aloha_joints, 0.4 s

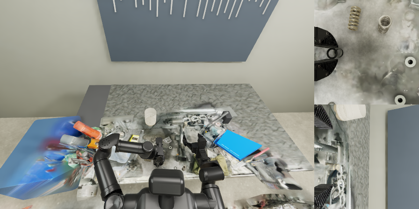R joints 1 -7 -12 -158 -21 78 0, 481 -234 226, 96 12 -27, 12 -99 -1, 105. L joints 87 149 74 -120 170 0 76, 320 18 49, 1 0 -100, -1 -100 0, 23. Camera -96 62 1199, 67 -3 -74, -1 -100 3
[1.514, 2.608, 1.287, -2.089, 2.960, -0.007, 1.333, 0.22, 0.009, -0.125, -0.212, -2.762, -0.361, 1.363, 0.001, 1.00]

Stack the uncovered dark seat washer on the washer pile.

[1.542, 2.620, 1.259, -2.065, 2.928, -0.008, 1.309, 0.15, 0.009, -0.125, -0.212, -2.762, -0.361, 1.363, 0.001, 1.00]
